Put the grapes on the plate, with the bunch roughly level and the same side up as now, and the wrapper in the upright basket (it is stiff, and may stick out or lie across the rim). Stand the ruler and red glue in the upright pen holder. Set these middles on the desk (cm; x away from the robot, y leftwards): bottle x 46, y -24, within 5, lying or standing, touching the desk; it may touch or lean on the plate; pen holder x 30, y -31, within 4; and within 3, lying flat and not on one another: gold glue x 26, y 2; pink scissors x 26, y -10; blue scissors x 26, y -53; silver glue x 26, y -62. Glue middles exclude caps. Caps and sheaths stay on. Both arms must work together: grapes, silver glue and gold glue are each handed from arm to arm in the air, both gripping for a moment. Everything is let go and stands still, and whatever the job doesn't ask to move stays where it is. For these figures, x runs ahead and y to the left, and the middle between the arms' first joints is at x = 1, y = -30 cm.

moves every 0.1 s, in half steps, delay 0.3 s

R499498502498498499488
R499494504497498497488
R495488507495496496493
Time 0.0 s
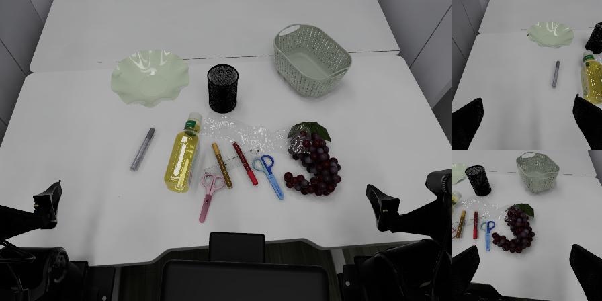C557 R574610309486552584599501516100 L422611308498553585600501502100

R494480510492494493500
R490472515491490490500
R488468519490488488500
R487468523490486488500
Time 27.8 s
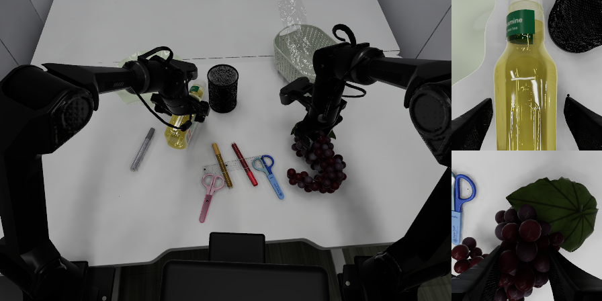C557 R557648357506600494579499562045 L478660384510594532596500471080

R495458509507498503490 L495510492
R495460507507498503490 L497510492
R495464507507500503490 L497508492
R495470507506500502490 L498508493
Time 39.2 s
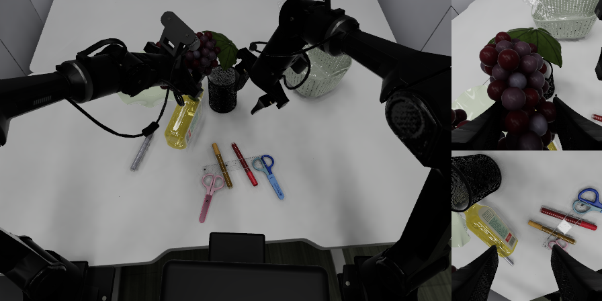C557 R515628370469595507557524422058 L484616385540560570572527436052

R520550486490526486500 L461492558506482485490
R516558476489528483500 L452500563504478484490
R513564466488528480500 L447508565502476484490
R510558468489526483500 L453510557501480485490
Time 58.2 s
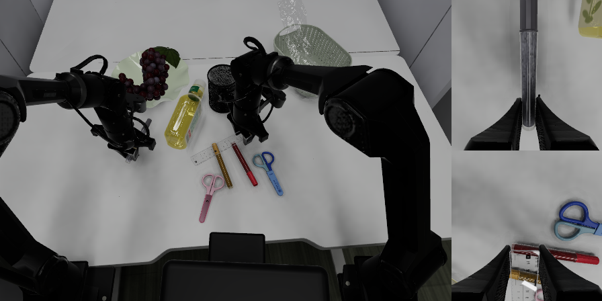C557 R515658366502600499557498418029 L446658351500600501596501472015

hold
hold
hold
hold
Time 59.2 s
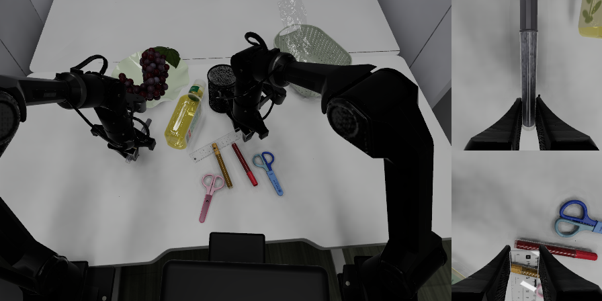C557 R514655367500600501558501418029 L446658351500600501596501472015

R463446569541468516490
R465444570541468516490
R467442569544468513490
R468440567545468511490
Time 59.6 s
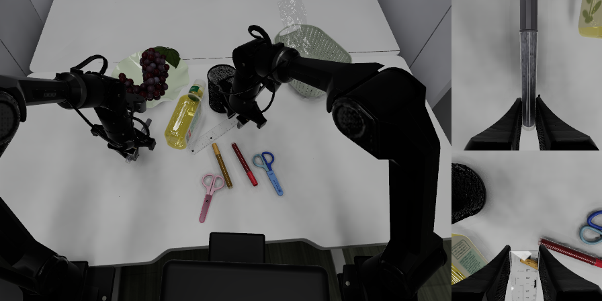C557 R509649374491598515567517428029 L446658351500600501596501472015

R469436563546468509490
R470434561546468509490
R473432560547470505490
R473430558548470503490
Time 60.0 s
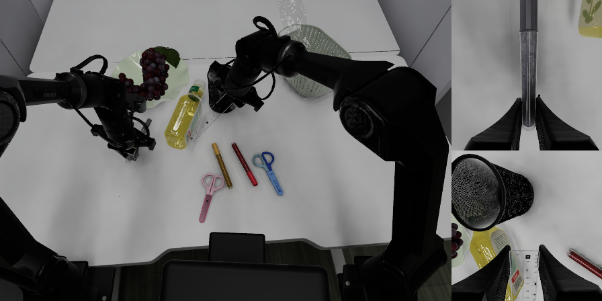C557 R505641384480592533576536446029 L446658351500600501596501472015

R475428555548472503490
R477428553549472501490
R480426552552472498490
R481428549553472497490
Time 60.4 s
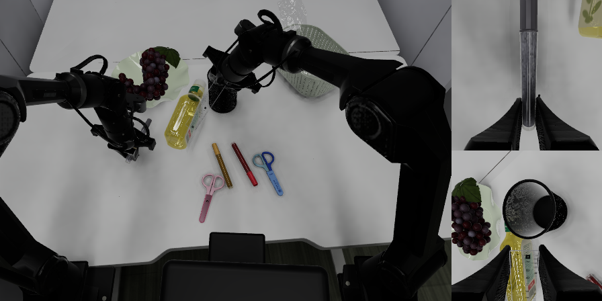C557 R501632392470582548582548469029 L446658351500600501596501472015

R485428544552474494490
R487432540550476491490
R491438535550478491490
R492442533551478490490
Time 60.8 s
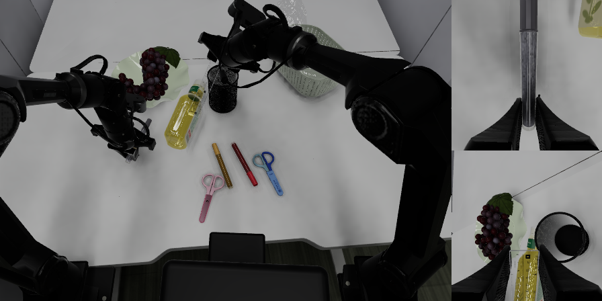C557 R498622400462569562585553494029 L446658351500600501596501472015

R495446530552480488490
R496446526551482485490
R496450522549484484490
R497452520550484483490
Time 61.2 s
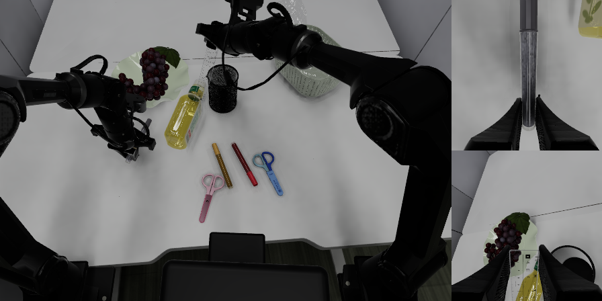C557 R496613405456554572587547518029 L446658351500600501596501472015

R500456517550486483490
R501460515548486480490
R502464511549488478490
R503466510549490478490
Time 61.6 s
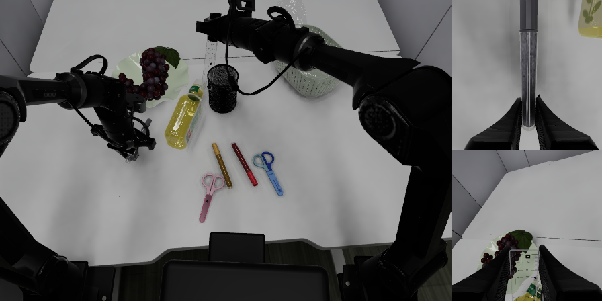C557 R496607409453539579587533536029 L446658351500600501596501472015

R505472508543494482490
R506478507535496486490
R504494506525498490490
R502512505517498496490
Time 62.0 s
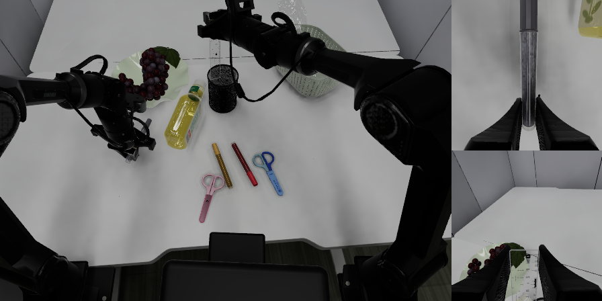C557 R496603411450526583587512549029 L446658351500600501596501472015

R502542505509500499490
R500572506
R498580506
R498586506
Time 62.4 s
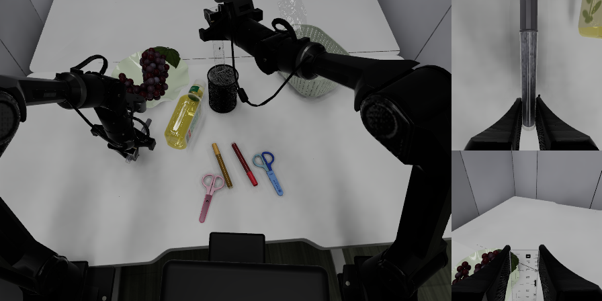C557 R496602412449518584586501551029 L446658351500600501596501472015

R498580506
R498572506
R499554504
R499544502
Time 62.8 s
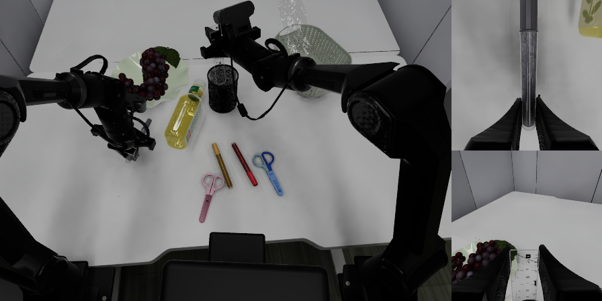C557 R496614412450519584586501551029 L446658351500600501596501472015

R499536502
R499534502
R499532502
R500524500
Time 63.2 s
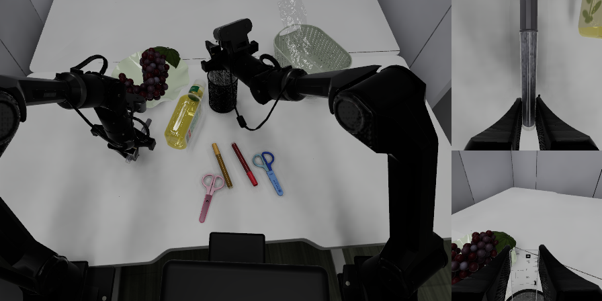C557 R496623413450519584586501551029 L446658351500600501596501472015

R500522500
R501520498
R501522498
R501524498
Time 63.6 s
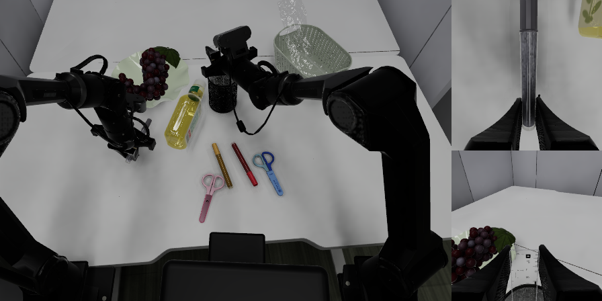C557 R496627413450518584586501551029 L446658351500600501596501472015

R500520500
R500518500
R501512498
R501506498
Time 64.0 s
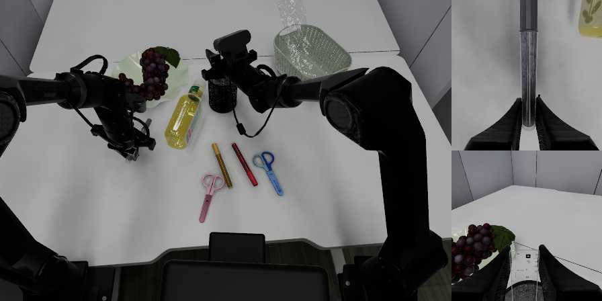C557 R496630413450518585586501551029 L446658351500600501596501472015

R501504498504500501528
R501506498504500501528
R501506498504500501523
R501506498
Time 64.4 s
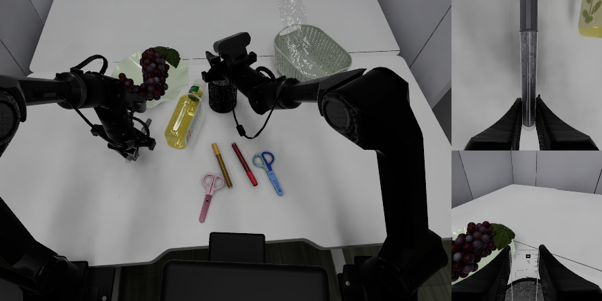C557 R496631413450518585586501551031 L446658351500600501596501472015

R501506498
hold
hold
hold
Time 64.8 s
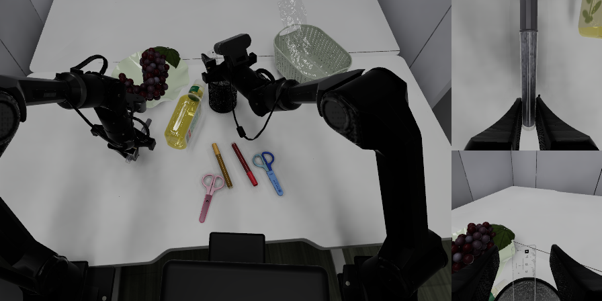C557 R496631413450517585586501551055 L446658351500600501596501472015

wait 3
R501498496 L502498501501500496490
R505496491 L504496501500498494490
R512490481 L509488504500498489490
R517480472 L513484505498496484490
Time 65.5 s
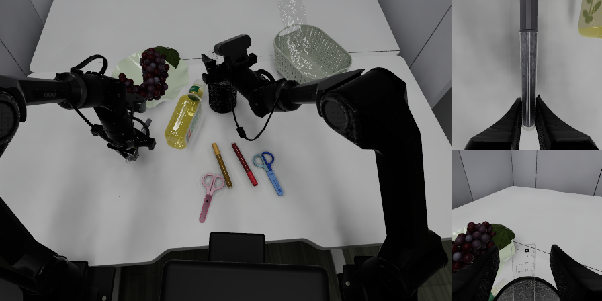C557 R496632413450516585586501551055 L446658351500600501596501471015

R522466464 L518478509500496478490
R525460458 L520476510499496476490
R526464459502500501500 L522476509499498474490
R525466462499500502500 L524474509499500474490
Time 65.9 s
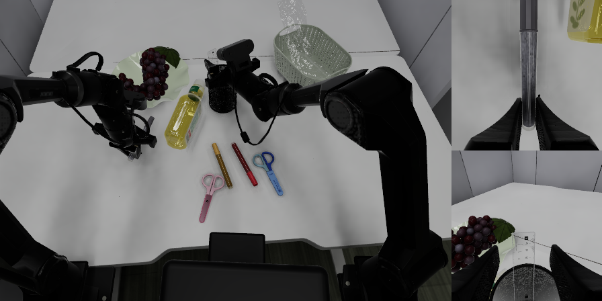C557 R498633409450519584586500551055 L449657352506600501596495471015

R519474473493502502494 L526474510500500472490
R515480482488506504494 L528474511502500473490
R511488489481508504500 L530474511502502473490
R507496492477508504500 L532472510502502473490
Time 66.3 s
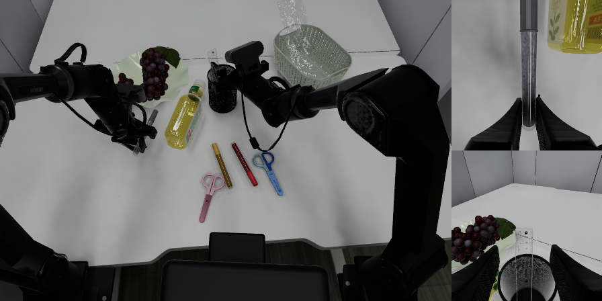C557 R503628402450519584586500551054 L453653354520598501594482472015

R505498491474508505500 L532472510502502473490
R499496491474508507500 L532472510503502471490
R495490490476506508500 L534474513504504472490
R494486489475506510500 L534474513504504472490
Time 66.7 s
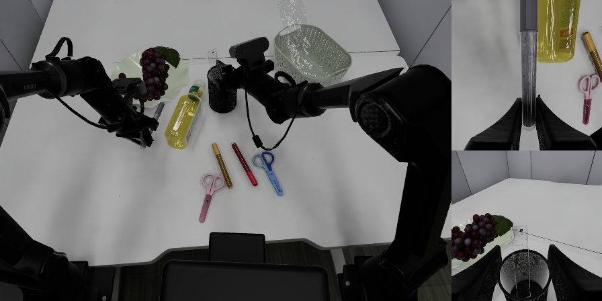C557 R506627401453526585588505547050 L458649356534594502590468470015

R493486485475506510500 L534474511504504472490
R490486481475504510500 L534476511504504472490
R488484480477504510500 L534478511504504472490
R487484478477504510500 L534480511504504474490
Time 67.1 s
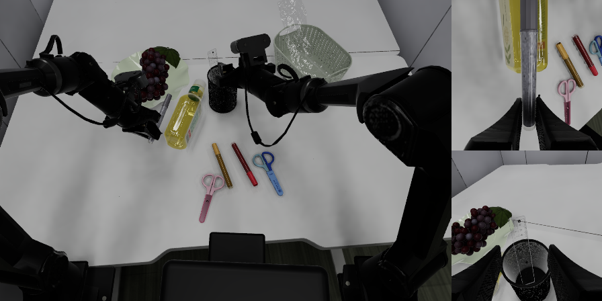C557 R506628399456536582590513542050 L463645358547588504584456467015

R486482475475502510500 L534482511504504474490
R485482473475502510500 L534484511504504474490
R484482470475500510500 L534484511504504472490
R482482468474500512500 L536484512504504472490
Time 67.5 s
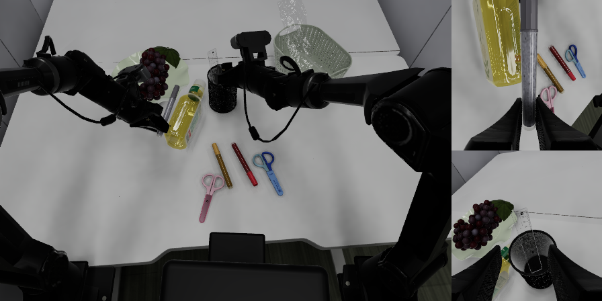C557 R506628396457545578590521537050 L469641359560580506576446463015

R482480463474500512500 L536484512506502472490
R481478461474500512500 L534486511506502472490
R478476457474498512500 L534488511506502472490
R476474457474498512500 L534490507504502474490
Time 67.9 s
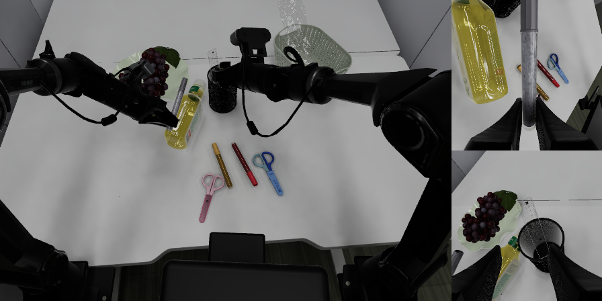C557 R504627392456554572590530532050 L475638361570571507567438459015

R475474454472496511500 L535494505502502473490
R475472452472496513500 L533496504502500473490
R476472450474494512500 L532500501501500475490
R477472453477494510500 L530504501502500479490
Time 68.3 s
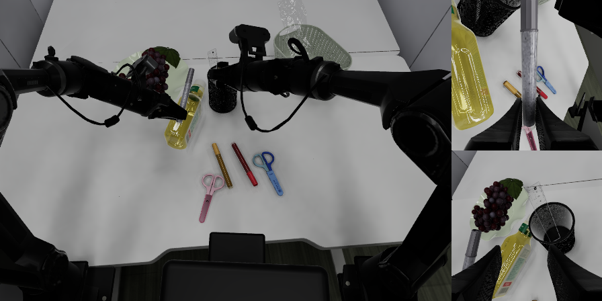C557 R502625385454562564588538527050 L480634364579560511557432455015

R479474460482494508500 L525504497500502483490
R483474466486494508500 L521506495499502485490
R485476471489496506500 L517506494499500487490
R485476473489496506500 L515508493498500489490
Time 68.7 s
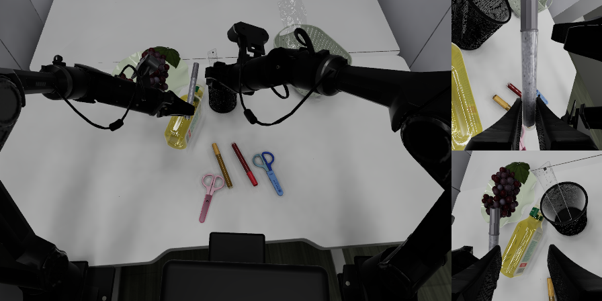C557 R499623379450568554586546523050 L485633367586550513550427452015

R486478475492496505500 L515508493495500490490
R487478478492496505500 L514508492495502490490
R487478478492496505500 L512508492495502492490
R487478478492496505500 L512508492497502492490
